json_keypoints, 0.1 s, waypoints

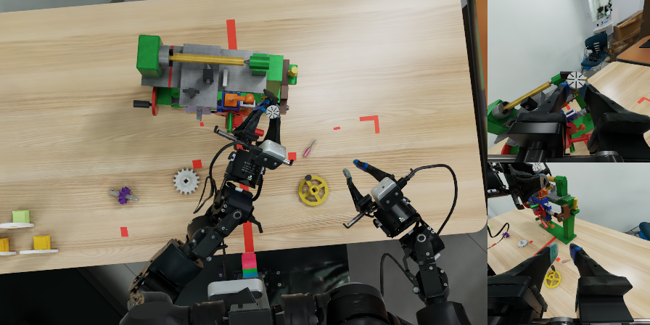R 251 -215 224, 80 54 -26, 56 -83 -2, 19. L 373 -66 290, 90 -44 -2, -41 -81 -42, 14. Camera 175 0 1470, 8 -1 -100, -9 -100 0
{"right": {"points": [154.6, -279.4, 254.6, 239.9, -198.5, 223.9, 261.4, -230.6, 223.3]}, "left": {"points": [265.1, -13.3, 292.8, 365.9, -79.9, 282.8, 379.9, -51.9, 297.3]}}

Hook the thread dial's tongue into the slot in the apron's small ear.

{"right": {"points": [154.4, -279.8, 253.9, 239.6, -198.7, 223.4, 261.5, -231.3, 223.0]}, "left": {"points": [242.7, -15.2, 292.8, 348.6, -68.8, 272.2, 356.6, -51.1, 276.9]}}
